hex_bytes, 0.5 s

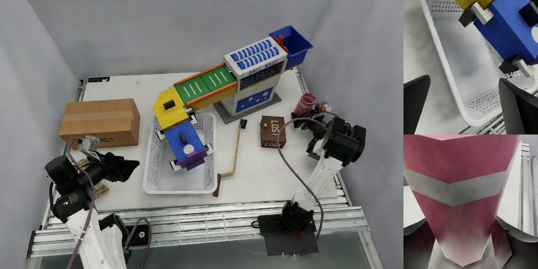R 435 877 633, -31 1 95, 95 -3 31, 61. L -256 718 327, 55 26 80, 79 -48 -39, 83. Camera 932, -1 86 51, 100 1 0

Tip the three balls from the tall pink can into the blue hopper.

7BF7FB800806801805C09800800800800800800000
